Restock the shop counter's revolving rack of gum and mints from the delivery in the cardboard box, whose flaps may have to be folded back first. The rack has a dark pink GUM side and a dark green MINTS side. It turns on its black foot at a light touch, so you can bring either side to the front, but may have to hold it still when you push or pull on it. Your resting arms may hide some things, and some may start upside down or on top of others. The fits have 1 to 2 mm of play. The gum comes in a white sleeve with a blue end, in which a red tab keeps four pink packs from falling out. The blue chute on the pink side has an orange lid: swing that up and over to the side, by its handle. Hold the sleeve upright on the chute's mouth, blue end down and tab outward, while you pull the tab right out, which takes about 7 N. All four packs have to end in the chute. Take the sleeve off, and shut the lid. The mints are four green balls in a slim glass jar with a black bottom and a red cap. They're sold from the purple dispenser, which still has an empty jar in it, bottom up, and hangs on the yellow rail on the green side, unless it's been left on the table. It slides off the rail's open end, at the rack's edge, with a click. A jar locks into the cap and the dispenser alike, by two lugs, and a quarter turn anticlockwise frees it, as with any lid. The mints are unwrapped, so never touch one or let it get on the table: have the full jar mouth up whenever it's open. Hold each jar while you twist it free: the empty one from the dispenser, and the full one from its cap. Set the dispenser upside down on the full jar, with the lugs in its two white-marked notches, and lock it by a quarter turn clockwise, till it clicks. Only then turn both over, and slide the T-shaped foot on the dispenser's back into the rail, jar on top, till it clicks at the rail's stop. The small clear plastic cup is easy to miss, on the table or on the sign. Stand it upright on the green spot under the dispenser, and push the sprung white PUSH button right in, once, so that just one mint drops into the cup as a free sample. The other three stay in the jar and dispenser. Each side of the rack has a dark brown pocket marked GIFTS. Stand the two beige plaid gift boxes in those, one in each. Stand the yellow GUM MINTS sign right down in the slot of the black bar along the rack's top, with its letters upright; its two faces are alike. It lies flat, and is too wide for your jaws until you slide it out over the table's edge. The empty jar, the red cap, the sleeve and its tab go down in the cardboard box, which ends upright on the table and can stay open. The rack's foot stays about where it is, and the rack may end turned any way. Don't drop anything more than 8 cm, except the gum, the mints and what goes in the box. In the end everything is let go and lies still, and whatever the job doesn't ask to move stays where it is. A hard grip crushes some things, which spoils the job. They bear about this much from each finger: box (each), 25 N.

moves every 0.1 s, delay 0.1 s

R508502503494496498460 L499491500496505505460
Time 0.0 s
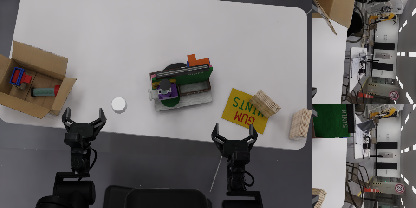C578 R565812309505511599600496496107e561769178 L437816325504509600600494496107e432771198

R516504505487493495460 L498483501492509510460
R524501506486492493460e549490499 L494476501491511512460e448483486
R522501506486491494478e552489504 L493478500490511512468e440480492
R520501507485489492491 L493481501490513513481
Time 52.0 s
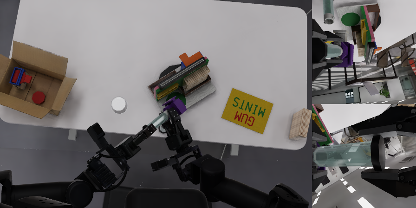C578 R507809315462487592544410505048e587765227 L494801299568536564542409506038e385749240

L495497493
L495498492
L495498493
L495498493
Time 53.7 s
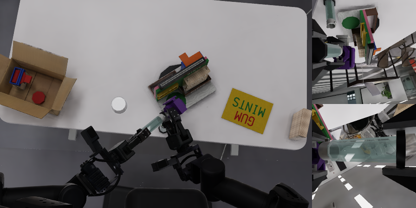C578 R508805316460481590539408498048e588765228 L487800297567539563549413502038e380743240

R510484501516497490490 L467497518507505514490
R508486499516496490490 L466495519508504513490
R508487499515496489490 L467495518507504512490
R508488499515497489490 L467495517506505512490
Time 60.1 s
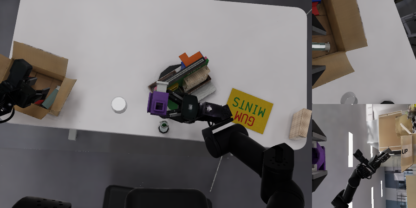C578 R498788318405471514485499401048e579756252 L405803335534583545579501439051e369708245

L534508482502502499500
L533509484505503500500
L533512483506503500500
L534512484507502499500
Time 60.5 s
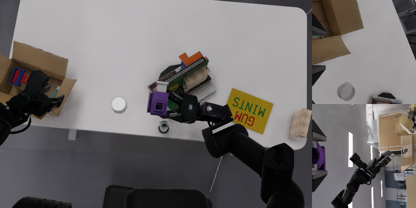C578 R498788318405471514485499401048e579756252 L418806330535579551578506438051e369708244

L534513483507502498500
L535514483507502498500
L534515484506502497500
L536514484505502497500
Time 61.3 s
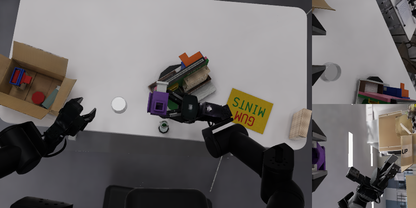C578 R498788318405471514485499401048e579756252 L445816320540564566577515439051e372726242

L534515487505500496500e511533492
L533516487505500496500e513535490
L532517486504499496500
L531517487504499496500
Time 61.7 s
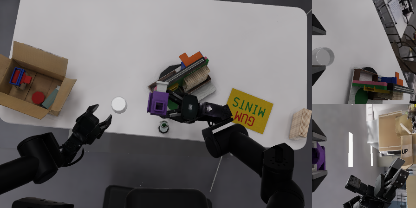C578 R498788318405471514485499401048e579756252 L456821316542557571578517440051e377737240

L532516487504499495500
L532517487503499495500
L532517487503499495500
L531517488504499495500
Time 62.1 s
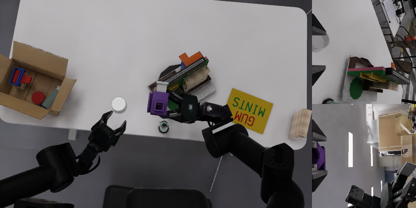C578 R498788318405471514485499401048e579756252 L468827312544549575580515443051e384749237

L531518487503499495500
L531518487503499495500
L531518487503499494500
L531519487503498494500
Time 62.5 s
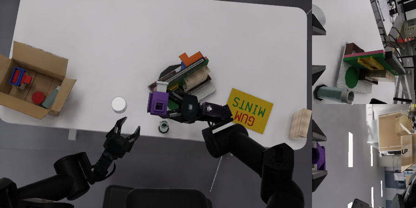C578 R498788318405471514485499401048e579756252 L480833308547541578582512445051e395760234

L530519487503498494500
L531519487503498494500
L528518488502498494500e537521487
L524516490501499494500e534517488
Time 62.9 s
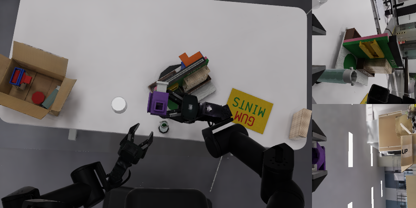C578 R498788318405471514485499401048e579756252 L492840303547533582585507448051e408769230

L517513492501498495500
L510508495
L509506495500500498500
L509506496501500498500
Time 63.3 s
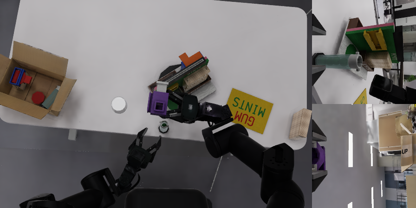C578 R498788318405471514485499401048e579756252 L496844301547530583586503450051e418773227

L510506496501499498500
L509504497501499498500
L507503498501500498500
L507503498
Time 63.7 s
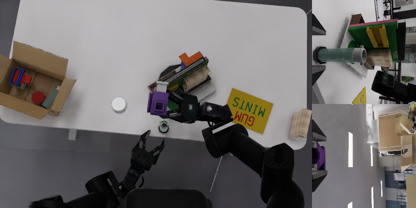C578 R498788318405471514485499401048e579756252 L499846300547528584587501451051e423775226

L507503498501500498500
L507502498
L505502499
L503499501
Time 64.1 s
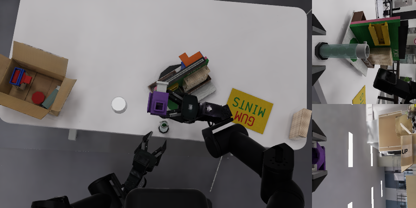C578 R498788318405471514485499401048e579756252 L501848299547527584587500451051e427776227

hold
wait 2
L505501508
L507502515
L507501516
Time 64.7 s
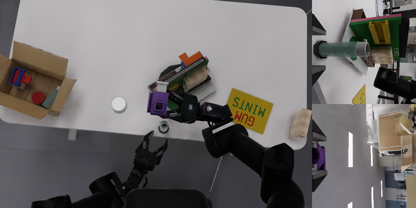C578 R498788318405471514485499401048e579756252 L503848302548527584587500450051e430776228

L506501513
L505502511
L504501510
L504501508
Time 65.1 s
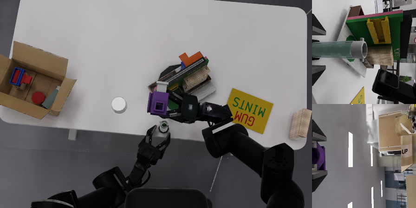C578 R498788318405471514485499401048e579756252 L505849306548526584587501451051e435776231

L504501507
L503502507
L503501507
L503501506
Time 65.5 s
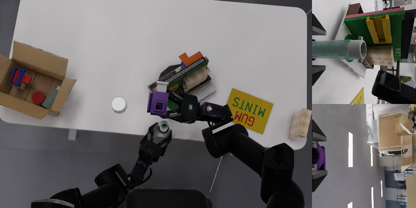C578 R498788318405471514485499401048e579756252 L507850308548526584587501451051e437777232

L502500504500500499460
L500500502500500499460e500499506
L499500501500500500462e498499505
L501500500500501501473
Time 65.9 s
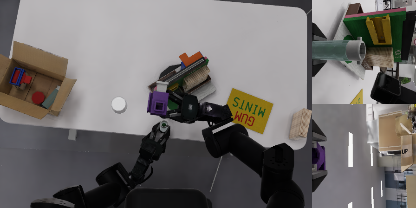C578 R498788318405471514485499401048e579756252 L507850309548526584587500451028e439776234

L500500500500501500473
L500500499500500500473
hold
hold
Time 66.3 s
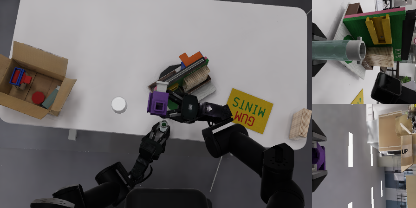C578 R498788318405471514485499401048e579756252 L507850310547526584587500451028e438776234

hold
hold
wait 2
L500486500500501500490
L500472501
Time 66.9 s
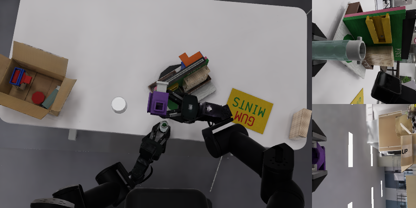C578 R498788318405471514485499401048e579756252 L507849309548527584587500450028e434776235

L499465502501508499490
L499466502501515499490
L495471506501517500490
L496472508501518500490
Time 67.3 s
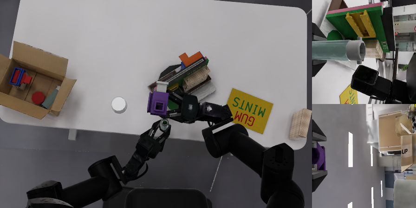C578 R498788318405471514485499401048e579756252 L507836309562527574577499436028e417772237

L496477508501518500490
L496479509502517500490
L496483509501517501490
L496484509501517500490
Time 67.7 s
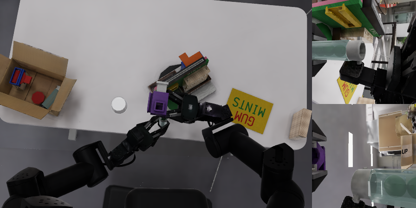C578 R498788318405471514485499401048e579756252 L507829311580527554557499418028e407766244

L496485510502517500490
L496488510501517500490
L496490510501517500490
L496491511502517501490
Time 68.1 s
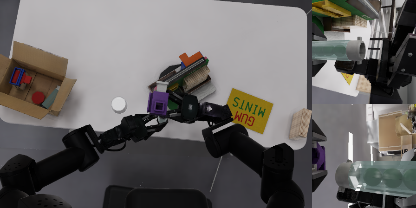C578 R498788318405471514485499401048e579756252 L506824312592526531532498405028e405762252

L496491511501517501490
L497489512501516500490e510498517
L498489511502516500490e513499517
L498489511502516499490
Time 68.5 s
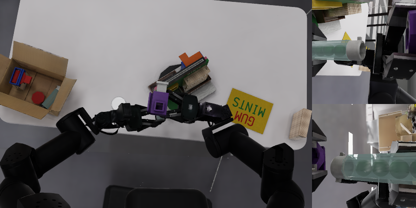C578 R498788318405471514485499401048e579756252 L505821313596527506506499400028e408760259

L497487512501516499490
L498486512501516500490
L500490510501509500490
L501495508
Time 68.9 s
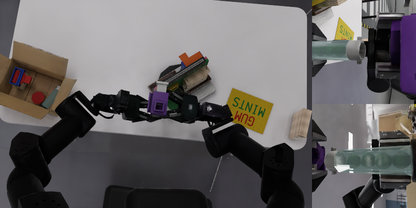C578 R498788318405471514485499401048e579756252 L504817316595526486485499401028e414759265

L500499503
L500499502
L500498502
hold
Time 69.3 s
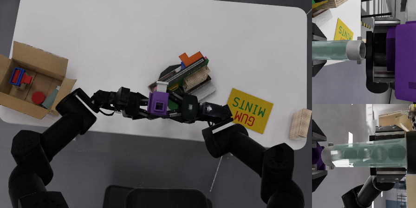C578 R498788318405471514485499401048e579756252 L504817316595526486485499401028e414759266

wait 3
L500491500500501501490
L500481500
L499479501
L499484500501501501490
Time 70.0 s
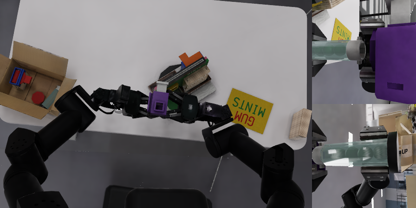C578 R498788318405471514485499401048e579756252 L504811317595527485484499401028e411756267

L499488500
L500488501
L500490500
L500490500
